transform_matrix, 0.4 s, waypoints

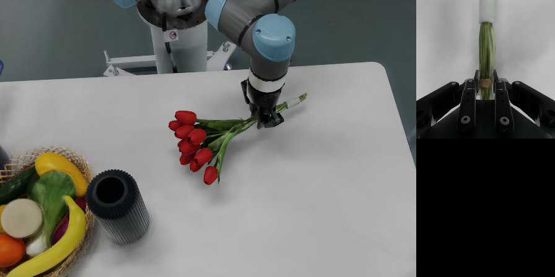R 375 -312 49, 0 0 -100, 82 -57 0, 24. Camera 486 -846 971, -19 42 -89, 91 42 0
matrix: 0.567 0.823 0.003 0.375 0.823 -0.567 -0.001 -0.312 0.001 0.003 -1.000 0.049; gripper: 0.024

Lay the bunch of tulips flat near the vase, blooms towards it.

matrix: 0.219 0.976 -0.001 0.351 0.976 -0.219 -0.002 -0.334 -0.002 0.000 -1.000 0.041; gripper: 0.000
